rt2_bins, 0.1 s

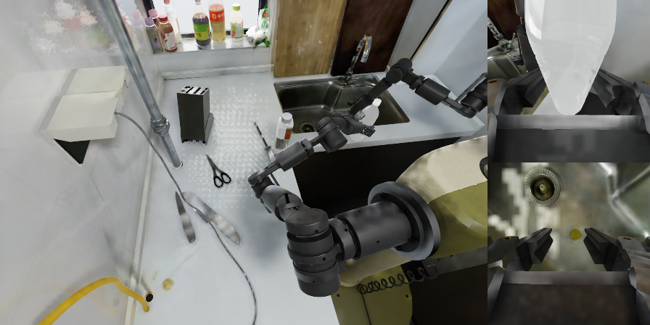R 622 -212 127, 30 10 -95, 50 -87 6, 49. L 442 -134 294, 24 -85 -46, -96 -28 1, 62. Camera -79 558 1008, 54 -16 -82, -28 -96 0

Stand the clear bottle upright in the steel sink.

0 124 133 145 130 131 125 91 128 128 128 128 128 128 184
